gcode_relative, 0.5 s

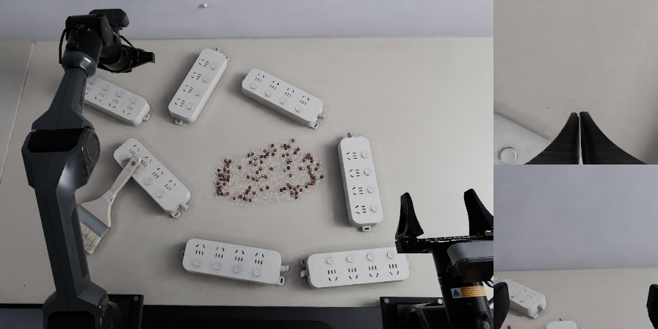R 188 -285 250, 100 8 -1, 8 -99 -9, 100. L 571 320 75, 37 1 -93, 3 -100 0, 0. Camera 3 2 875, 36 3 -93, 1 -100 -3

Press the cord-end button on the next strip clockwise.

T2 G91 G1 X2.4 Y-71.1 Z-0.9 A0.1 B-3.3 C-6.8 S0.0
